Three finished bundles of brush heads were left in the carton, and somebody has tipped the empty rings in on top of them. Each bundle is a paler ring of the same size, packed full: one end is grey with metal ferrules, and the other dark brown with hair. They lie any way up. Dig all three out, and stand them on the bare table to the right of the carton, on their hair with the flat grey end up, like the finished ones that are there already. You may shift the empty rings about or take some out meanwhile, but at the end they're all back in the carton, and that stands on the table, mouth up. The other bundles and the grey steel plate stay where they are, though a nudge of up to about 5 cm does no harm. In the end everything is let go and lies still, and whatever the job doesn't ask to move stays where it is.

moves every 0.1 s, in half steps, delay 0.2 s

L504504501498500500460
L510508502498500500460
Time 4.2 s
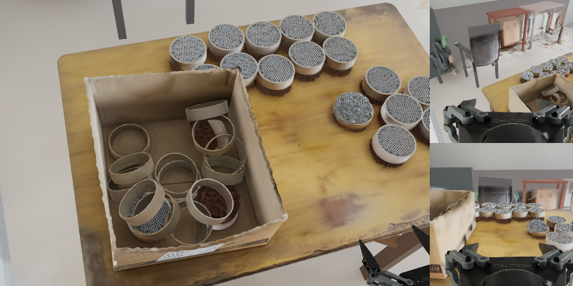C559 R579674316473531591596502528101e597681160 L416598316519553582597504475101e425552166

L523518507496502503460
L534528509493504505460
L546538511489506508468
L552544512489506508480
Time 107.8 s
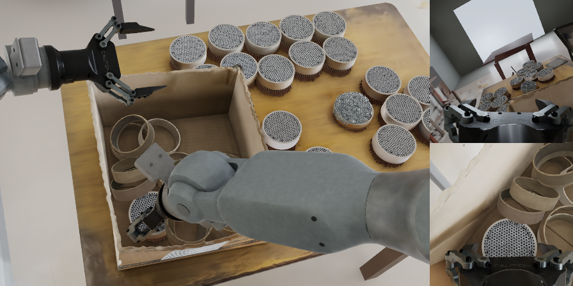C559 R475705331470593519565506576101e564579282 L486643381589523539525547415101e391601268

R500512500e512520510
R500508500
R500506500
hold
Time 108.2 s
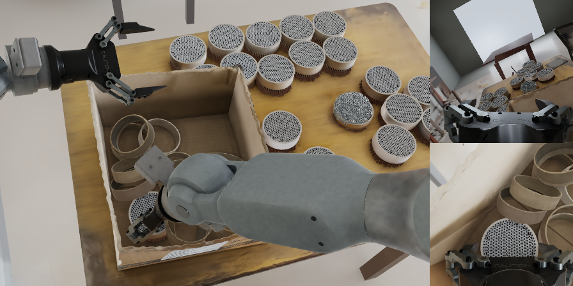C559 R475707331470593519565506576101e565582283 L486643381589523539525547415101e391601268

hold
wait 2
R500500500500500500460
R500500500500500500460
R500500500500500500460
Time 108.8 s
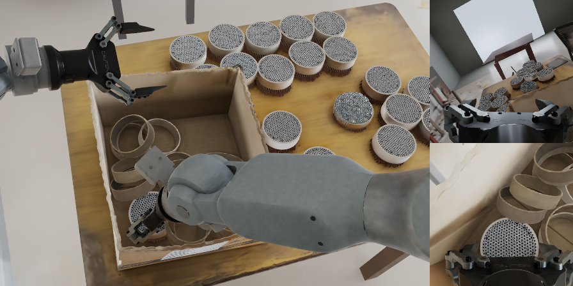C559 R475707331470593519565506576092e565582283 L486643381589523539525547415101e391601268

R500502498498500500460
R502502498498500500460
R502502498500500500460
hold
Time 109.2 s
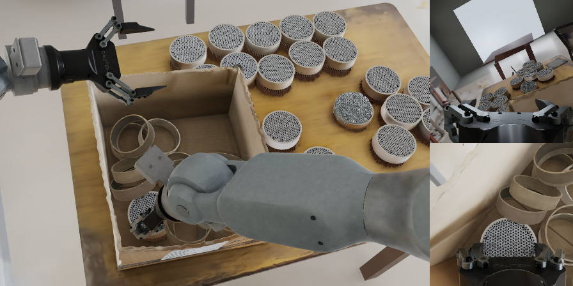C559 R475707331470593519565506576079e565582283 L486643381589523539525547415101e391601268

hold
R502496498
R502492498
R502480498
R500468500
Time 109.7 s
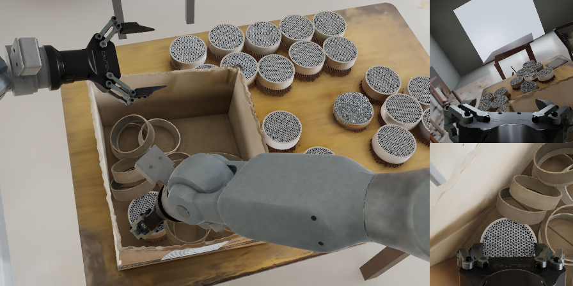C559 R475707331470593519565506576079e565581283 L486643381589523539525547415101e391601268

R499452504
R497442505
R499424506
R501410504
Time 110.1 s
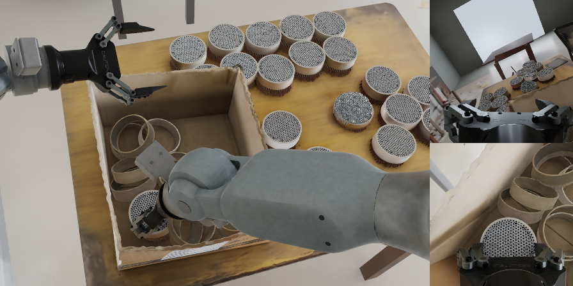C559 R476700330470594518565506575079e567577280 L486643381589523539525547415101e391601268

R507400507506500499490
R513396508510498499490
R522402511510498501490
R530408512511500504490e521444436
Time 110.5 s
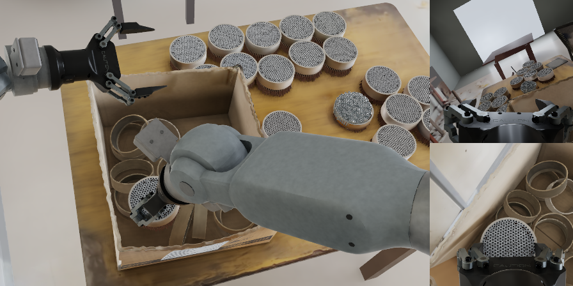C559 R478683330471594520565504576079e570569272 L486643381589523539525547415101e391601268

R526436508509502503490e504448445
R520458509506502501490
R507484503
R503490504e494490489
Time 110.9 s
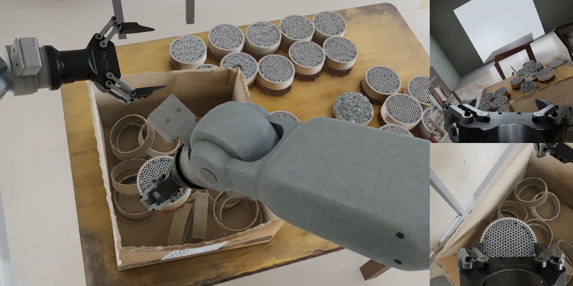C559 R483670332469592524565502576079e573561263 L486643381589523539525547415101e391601268

R500494502e491490491
R500494502
R498494502
R498494502
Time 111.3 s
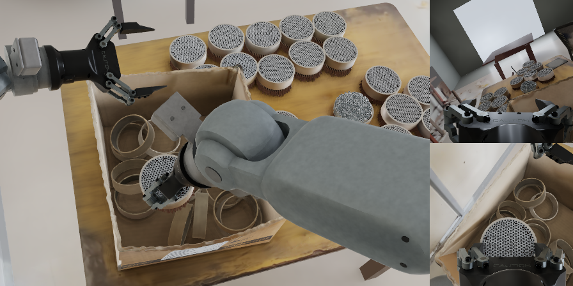C559 R484670332469592524565502576079e573559262 L486643381589523539525547415101e391601268

R498494502
R498496502
hold
hold
hold
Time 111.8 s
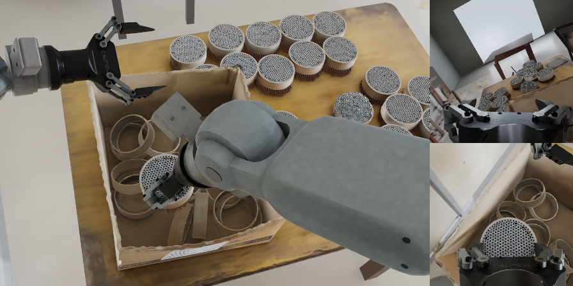C559 R484669332469592525565502576079e574559261 L486643381589523539525547415101e391601268

R513492504
R526486508502502502490
R548480513505502503490e517480465
R563478513506502501490e519474453
R573474515506504499490
R569476512504504501490
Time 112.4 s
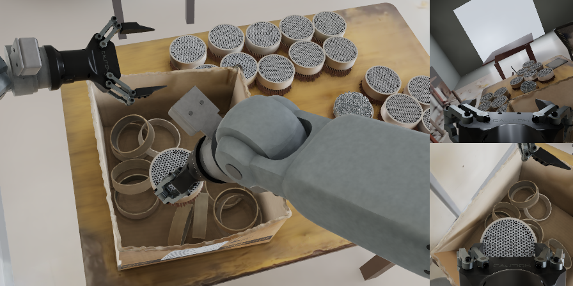C559 R492665334468591528566500575079e577557256 L486643381589523539525547415101e391601268

R571478512504504501490e518480455
R568478510e503474453
R554484510
R552486512502504500490
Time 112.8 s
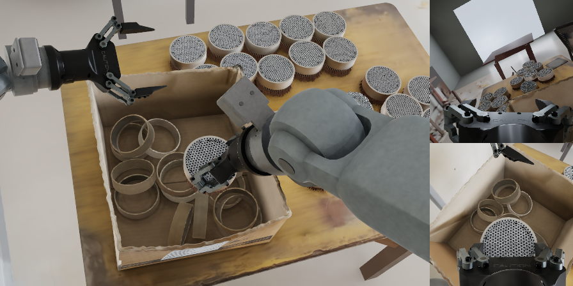C559 R505659337468589531567498574079e583554248 L486643381589523539525547415101e391601268

R562484511502504500490e501484465
R572482511502506500490e494478460
R554488510
R554492510
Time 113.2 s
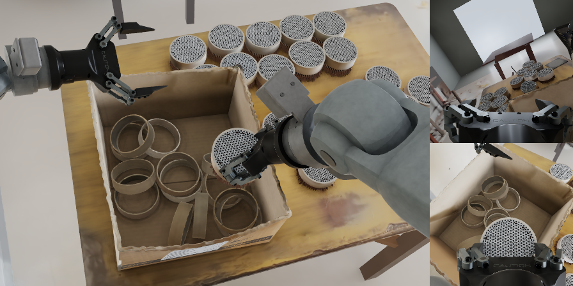C559 R517656339468589533569497573079e584551242 L486643381589523539525547415101e391601268

R564494509500504500490e499492480
R577492515500508500490e492488477
R554494510
R556498510500504500490
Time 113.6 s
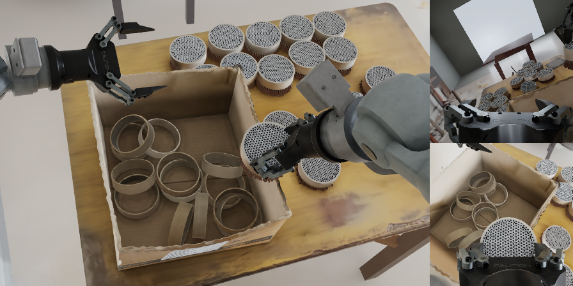C559 R528654341469589534571497571079e585550238 L486643381589523539525547415101e391601268

R564502507498504500490e501498492
R578504511498508500490e497496494
R556502508
R553508506498506498490
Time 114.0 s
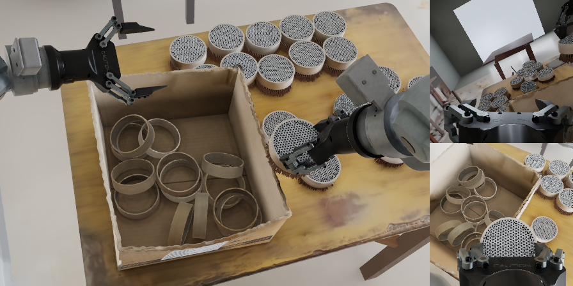C559 R540654343470589535573497569079e585550236 L486643381589523539525547415101e391601268

R562514507496504499490
R576518509496506501490e503506510
R555514506496506501490e493500509
R555520504496506499490
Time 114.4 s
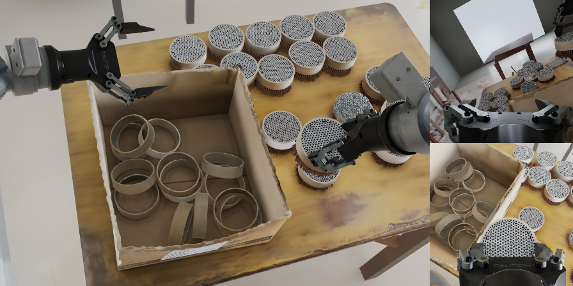C559 R552656345471589534575498567079e587550237 L486643381589523539525547415101e391601268

R561526503496504499490
R573534503494506499490
R549524503496504499490
R545530503496504499490
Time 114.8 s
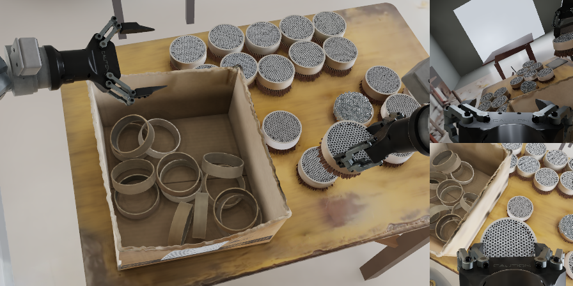C559 R564660346473591533577499564079e588552239 L486643381589523539525547415101e391601268

R553540502494504499490e508516525
R565550502494504499490
R547534501
R538540500496504501490
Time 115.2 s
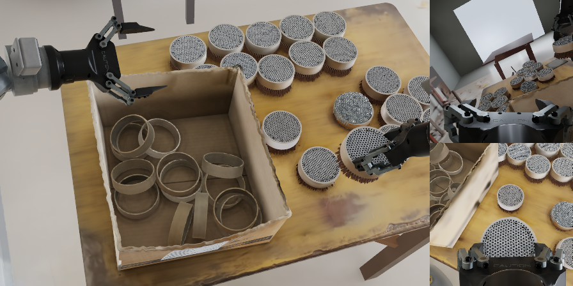C559 R574667347475592531578500563079e591555243 L486643381589523539525547415101e391601268

R540552500494504499490
R550566497494504499490
R534546499
R526550498496502499490
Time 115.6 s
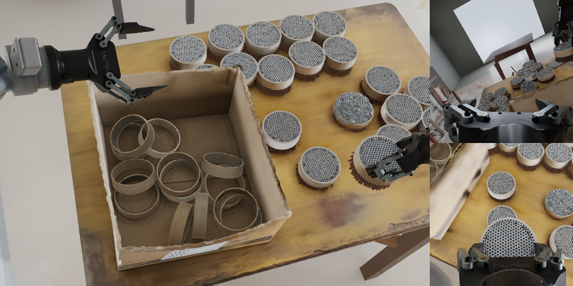C559 R582675348476593529579502561079e594559247 L486643381589523539525547415101e391601268

R522562499
R526576496494500499490e528542528
R518554495e525532519
R508550499
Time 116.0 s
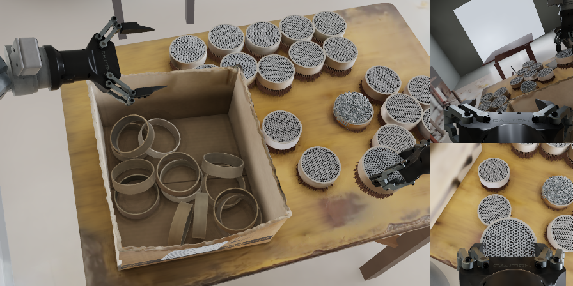C559 R587687348477593527579502561079e597565252 L486643381589523539525547415101e391601268

R504554499
R505562493
R501540496
R500530498
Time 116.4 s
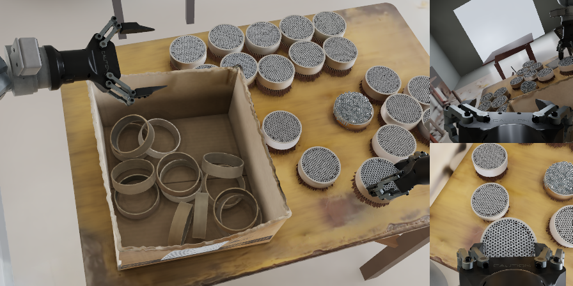C559 R588697348477594527580503560079e600570256 L486643381589523539525547415101e391601268

R500528500
R501530496
R501526496e513516504
R499518496e512512500
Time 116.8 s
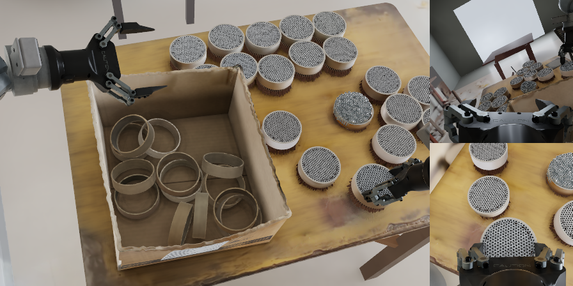C559 R588702348477594527579503561079e601573258 L486643381589523539525547415101e391601268

R499516496
R499516496
R501520496
R502514498
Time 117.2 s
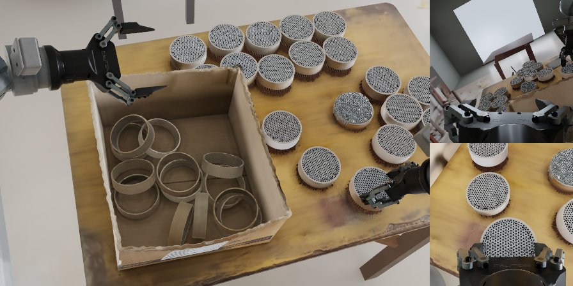C559 R588705348477594527580503561079e602575259 L486643381589523539525547415101e391601268

R502512498
R502510498
R501510496
R499506496
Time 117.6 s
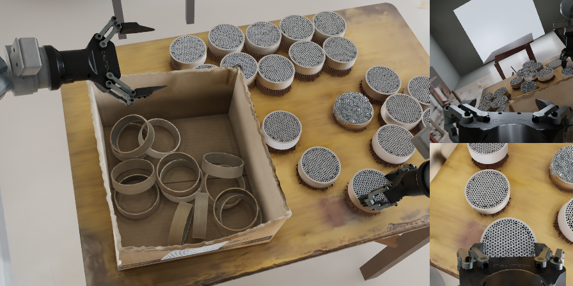C559 R588707348477594527580503560079e602576259 L486643381589523539525547415101e391601268

R500504498
R499504496
R499504496
R499504496
R501504496
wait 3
R500500500500500500523
R500500500500500500523
R500500500500500500520
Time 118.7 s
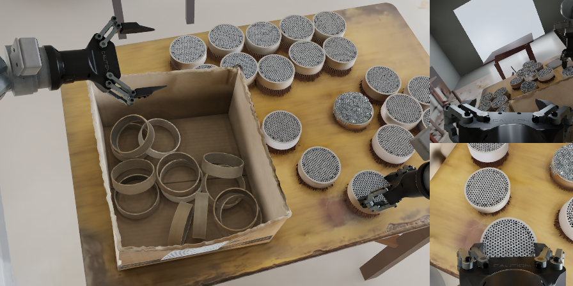C559 R588707348477594526580503560081e602577260 L486643381589523539525547415101e391601268

R500500500500500500507
hold
hold
hold
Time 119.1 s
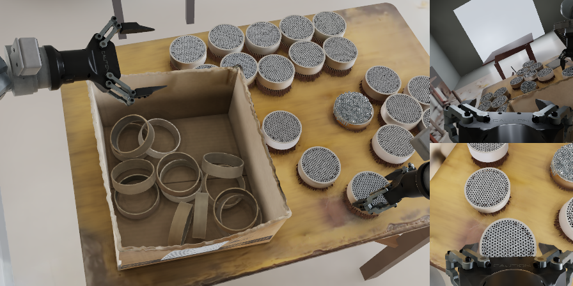C559 R588707348477594526580503561101e602576259 L486643381589523539525547415101e391601268

R500494500
R500490500
R504474497
R503464495
R504446497
R503434495
R504420501
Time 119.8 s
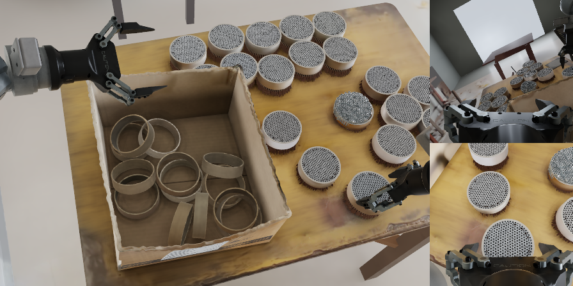C559 R589701346476594526580503560101e602573256 L486643381589523539525547415101e391601268

R503416504e502470459
R501436506e505480467
R497454509
R498478502
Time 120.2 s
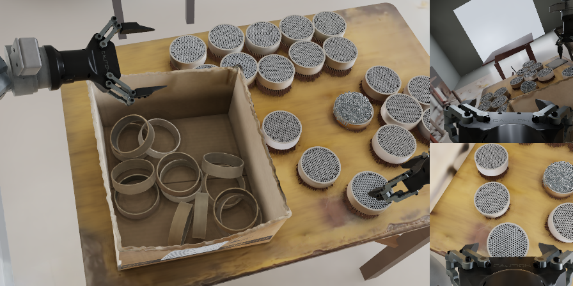C559 R589686346477594526580503560101e602568250 L486643381589523539525547415101e391601268

R500490502
hold
hold
hold
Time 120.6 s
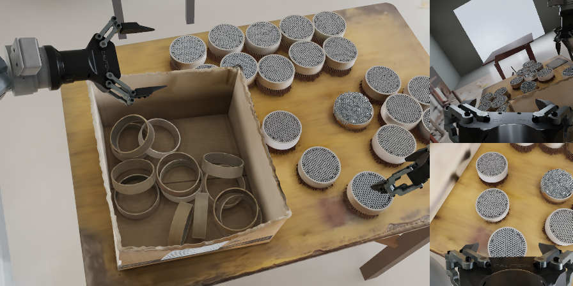C559 R589684346476594526580503561101e602566248 L486643381589523539525547415101e391601268

hold
hold
hold
hold
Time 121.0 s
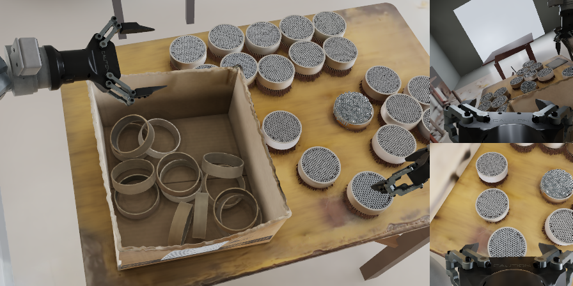C559 R589684346476594526580503561101e602566248 L486643381589523539525547415101e391601268

hold
hold
hold
hold
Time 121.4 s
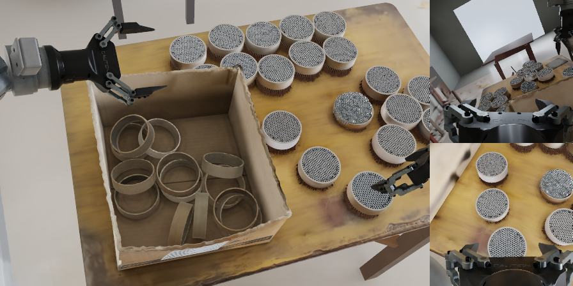C559 R589684346477594526580503561101e602566248 L486643381589523539525547415101e391601268

hold
hold
hold
hold
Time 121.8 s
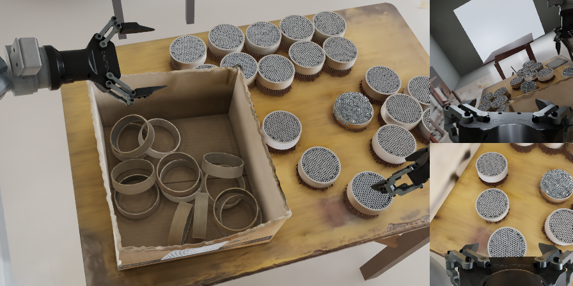C559 R589684346477594526580503561101e602566248 L486643381589523539525547415101e391601268

done
